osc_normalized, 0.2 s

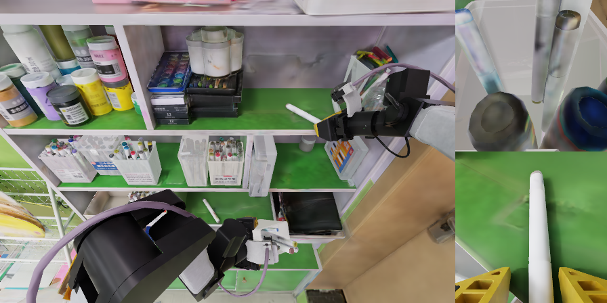R 527 -253 274, 68 53 -51, 61 -79 -1, 35. L 332 -81 -1, 55 -63 -54, -76 -12 -64, 76. Camera 61 3 605, 73 1 -68, 1 -100 0

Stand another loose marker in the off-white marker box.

[-0.011, 0.006, 0.001, 0.008, 0.009, 0.010, 0.26, 0.000, 0.000, 0.000, 0.000, 0.000, 0.000, 0.27]
